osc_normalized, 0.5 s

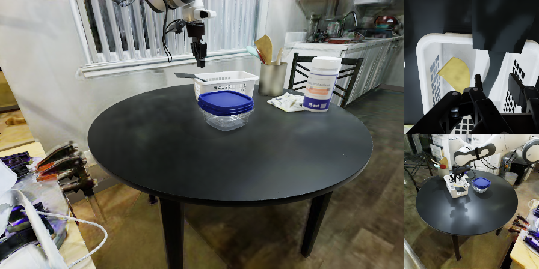R 776 132 182, 10 -7 -99, 38 92 -3, 38. Camera 137 -560 314, 60 65 -46, 73 -69 -2

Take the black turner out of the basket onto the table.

[-0.004, -0.004, -0.007, -0.002, 0.001, -0.001, 0.12]
